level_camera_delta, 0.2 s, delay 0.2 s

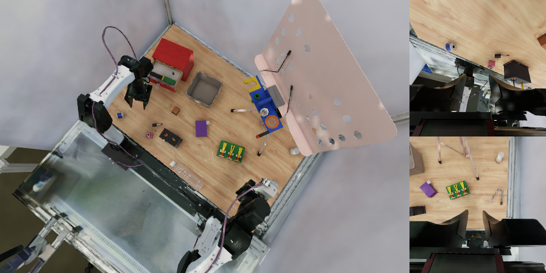R 196 800 -82, 44 67 60, 80 0 -59, 36. L -326 950 309, -19 96 -21, 98 16 -15, 58. Camera 1087, 1 99 15, 100 -1 0

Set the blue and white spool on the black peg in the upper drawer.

R500500500500500500499 L464508482491546500501
